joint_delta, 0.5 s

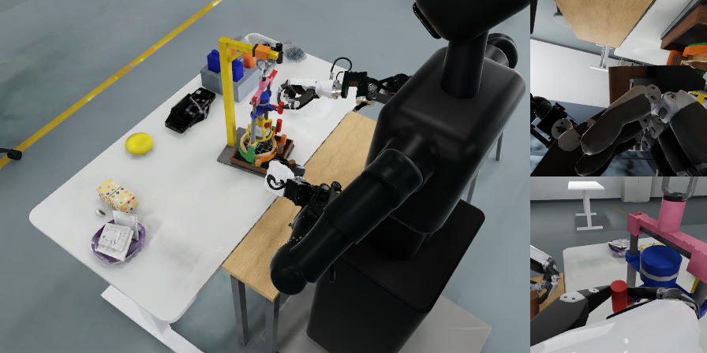R joints 29 -14 40 97 -84 -23 -29, 442 -8 252, 23 95 -20, 97 -24 2, 15, tips -15 126 190, -16 169 200, -26 128 150, -48 134 143, -69 139 137. L joints -21 40 -21 -118 75 35 34, 317 87 164, 19 -95 -24, 95 24 -20, 19, tips 57 136 190, 60 178 201, 60 135 146, 80 139 136, 101 145 128. Camera -145 775 1143, 40 -48 -78, -77 -64 0

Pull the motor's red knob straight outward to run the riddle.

R486491498519493495497485 L500500500500500500500481t500499500i500500500
